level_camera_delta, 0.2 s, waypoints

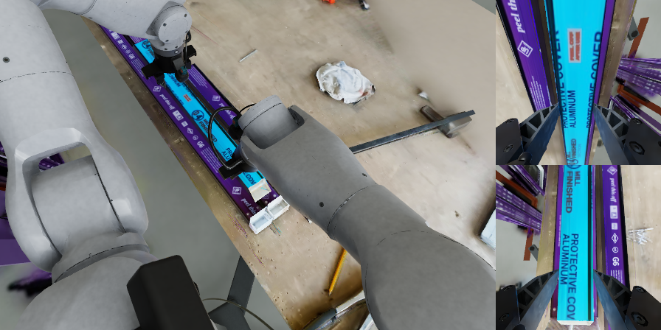R -14 648 348, -20 94 27, 80 0 59, 46. L -209 646 614, -14 97 19, -80 0 -60, 46. Camera 735, 0 88 48, 100 0 0

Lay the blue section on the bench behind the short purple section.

R531484510502500496484 L532485511501500500484
